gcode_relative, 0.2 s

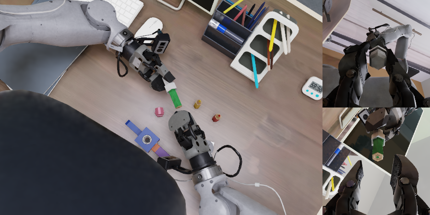R 319 -27 213, 59 79 -16, -39 45 80, 44. L 379 54 198, -14 -99 -8, 42 -13 90, 23. Camera 194 -44 967, 15 9 -98, 54 -84 0

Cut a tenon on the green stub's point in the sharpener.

T1 G91 G1 X13.3 Y15.7 Z-2.3 A0.5 B-0.4 C0.1 S40.5
T2 G91 G1 X0.0 Y0.0 Z0.0 A0.0 B0.0 C0.0 S0.0
